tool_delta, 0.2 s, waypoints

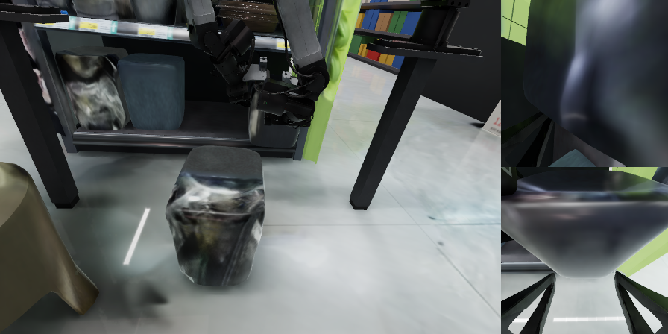R 120 257 707, -8 46 88, 100 -1 9, 84. L 6 225 816, 41 65 64, 11 66 -75, 83. Camera 385, 5 53 84, 100 -9 0

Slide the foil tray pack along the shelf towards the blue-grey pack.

R501500500500501500501 L500500500500500500501
